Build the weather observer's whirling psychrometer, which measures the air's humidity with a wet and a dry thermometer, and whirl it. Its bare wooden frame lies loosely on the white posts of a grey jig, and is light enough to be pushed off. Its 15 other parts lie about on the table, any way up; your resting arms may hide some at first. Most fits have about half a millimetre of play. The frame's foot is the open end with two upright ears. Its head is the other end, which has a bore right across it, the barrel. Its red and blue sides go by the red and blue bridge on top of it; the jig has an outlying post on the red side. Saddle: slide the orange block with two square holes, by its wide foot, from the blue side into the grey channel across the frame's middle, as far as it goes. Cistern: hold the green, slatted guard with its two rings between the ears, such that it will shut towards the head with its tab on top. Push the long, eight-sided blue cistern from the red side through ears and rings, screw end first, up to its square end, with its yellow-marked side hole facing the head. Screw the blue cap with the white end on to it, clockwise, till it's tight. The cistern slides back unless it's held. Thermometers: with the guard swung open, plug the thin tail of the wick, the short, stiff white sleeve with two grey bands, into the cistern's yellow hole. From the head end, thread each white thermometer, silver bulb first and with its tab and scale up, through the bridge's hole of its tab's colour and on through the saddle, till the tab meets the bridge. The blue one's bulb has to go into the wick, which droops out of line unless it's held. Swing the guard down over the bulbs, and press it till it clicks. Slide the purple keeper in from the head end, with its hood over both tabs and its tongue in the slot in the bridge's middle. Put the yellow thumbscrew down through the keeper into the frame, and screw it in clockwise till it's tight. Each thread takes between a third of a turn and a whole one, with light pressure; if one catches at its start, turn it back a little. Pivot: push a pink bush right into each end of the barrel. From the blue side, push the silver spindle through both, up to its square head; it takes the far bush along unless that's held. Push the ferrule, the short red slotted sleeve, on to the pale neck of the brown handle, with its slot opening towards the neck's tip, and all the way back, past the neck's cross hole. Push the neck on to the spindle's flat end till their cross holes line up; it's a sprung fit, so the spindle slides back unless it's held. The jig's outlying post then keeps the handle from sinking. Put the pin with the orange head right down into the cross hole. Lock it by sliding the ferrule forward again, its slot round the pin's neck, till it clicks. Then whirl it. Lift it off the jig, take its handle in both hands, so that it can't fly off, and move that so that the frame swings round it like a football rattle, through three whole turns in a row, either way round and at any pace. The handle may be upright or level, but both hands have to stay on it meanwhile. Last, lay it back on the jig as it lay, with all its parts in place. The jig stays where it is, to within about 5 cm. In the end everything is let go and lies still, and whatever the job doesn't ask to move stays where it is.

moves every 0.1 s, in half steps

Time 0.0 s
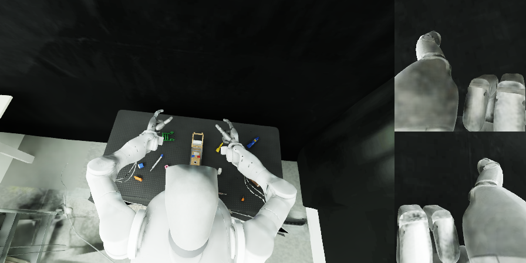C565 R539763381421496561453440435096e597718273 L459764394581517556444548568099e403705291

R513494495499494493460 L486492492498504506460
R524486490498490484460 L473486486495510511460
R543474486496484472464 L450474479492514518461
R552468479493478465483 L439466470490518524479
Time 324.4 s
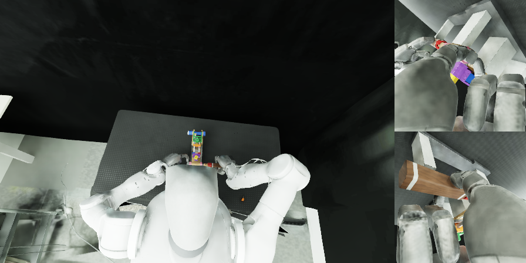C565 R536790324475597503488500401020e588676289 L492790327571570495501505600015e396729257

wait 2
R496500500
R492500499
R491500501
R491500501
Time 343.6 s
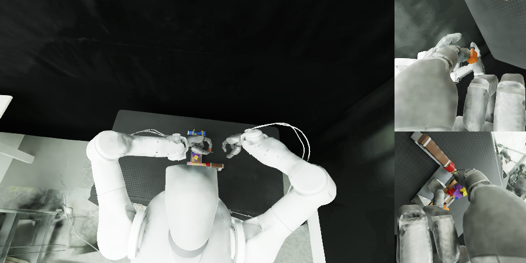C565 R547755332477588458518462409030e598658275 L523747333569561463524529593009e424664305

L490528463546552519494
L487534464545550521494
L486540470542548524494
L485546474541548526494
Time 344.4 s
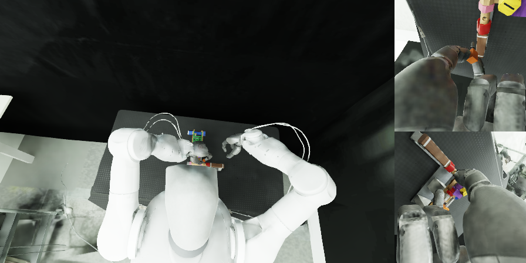C565 R547755332477588458518462409030e598658275 L516767325512598485579500561009e449655305

L505556504532534527494e546524504
L515556506524524521494
L512544503513512510494
L503534499e486538513
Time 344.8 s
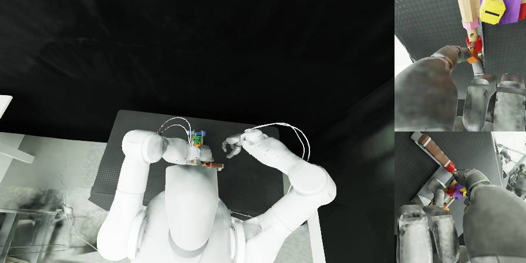C565 R547755332477588458518462409030e598658275 L518777325499600499588501548009e457660305

L498518499e473528512
L497504501
hold
hold
hold
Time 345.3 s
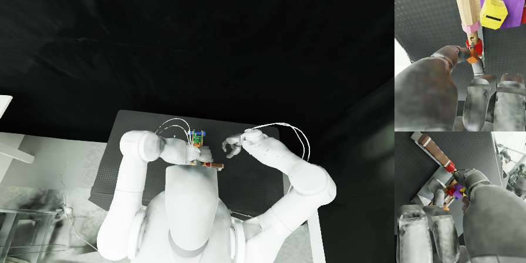C565 R547755332477588458518462409030e598658275 L517779326499600499587501549009e454663307

R500510500499510497489
R499520502497520497489
R497534503496532498495
R495544502495542496500
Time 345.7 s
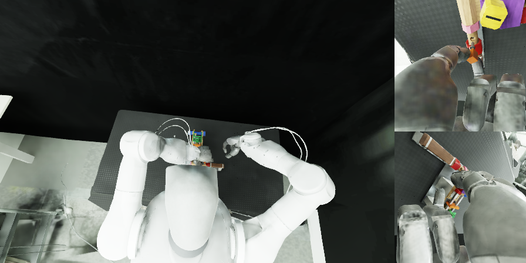C565 R546759333473588461504460408020e598660275 L517779326499600499587501549009e454663307

R494554500493550495500
R493560501492556494500
R493562501492558492500
R492562503492558492500
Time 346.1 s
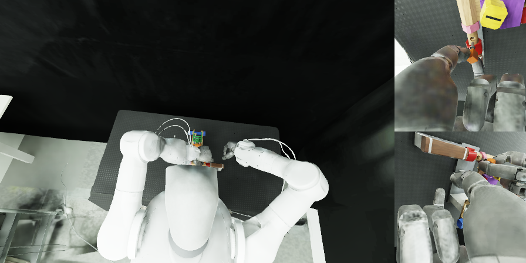C565 R545773334461587471460456420020e597666279 L517779326499600499587501549009e454663307

R493552501493546495500
R496540500495536496500
R497520501498520499500e477496518
R500506500e480486511
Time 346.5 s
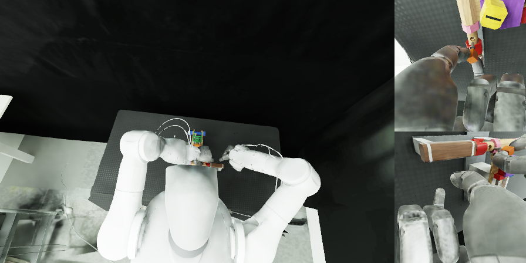C565 R544780333457587477443454432020e594670283 L517779326499600499587501549009e454663307

R498498504
R500498500
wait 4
L501508498
L501514498
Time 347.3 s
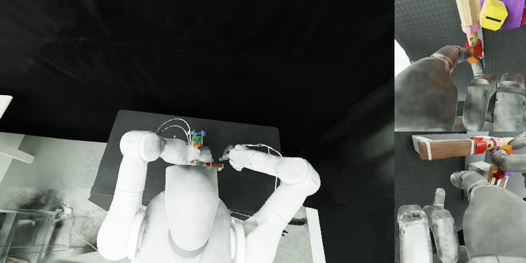C565 R544780334457587478443455431020e593669283 L517779326499600499587501549009e454664307

L501510498e484518506
Le482512506
hold
hold
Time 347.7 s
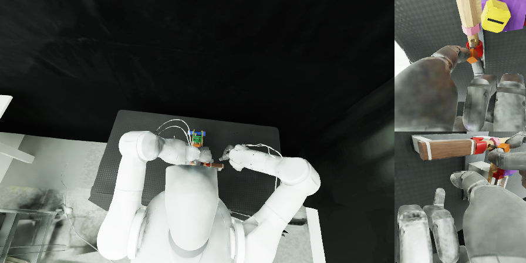C565 R544780334457587478443455431020e593669283 L518780325499600499587501549009e452666307

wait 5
L500506500
L500510500
L498510499
L500510500e474526506
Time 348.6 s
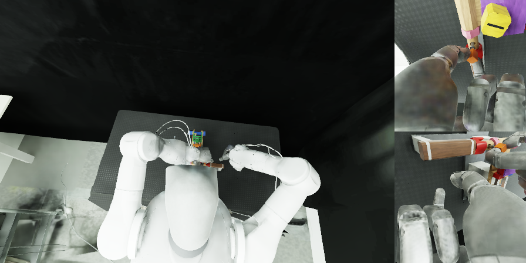C565 R544780334457587478443455431020e593669283 L517782325499600499587501549009e452667308

L501512498e466530508
L497512501
L500506500
hold
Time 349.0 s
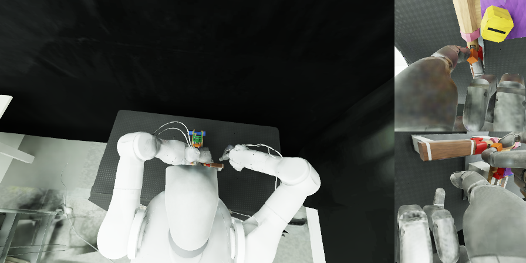C565 R544780334457587478443455431020e593669283 L518784325499600499587501549009e448671309

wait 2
L498504499
L498508499
L500506500
Le490508502
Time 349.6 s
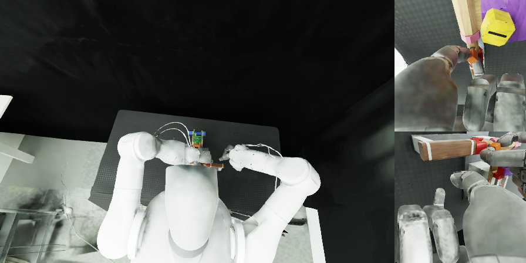C565 R544780334457587478443455431020e593669283 L517785325499600499587501549009e448672309

Le488506502
hold
hold
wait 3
L500500500500500500514
